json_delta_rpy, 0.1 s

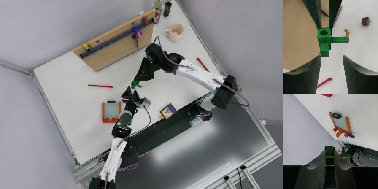R 335 -15 185, 22 69 -69, -62 -44 -65, 14. L 294 36 172, 67 -71 -20, -64 -42 -64, 44. Camera 166 55 958, 10 -6 -99, -49 -87 1

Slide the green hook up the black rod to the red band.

{"right": {"grip": 0.00}, "left": {"position": {"x": -0.3, "y": 0.1, "z": -0.7}}}
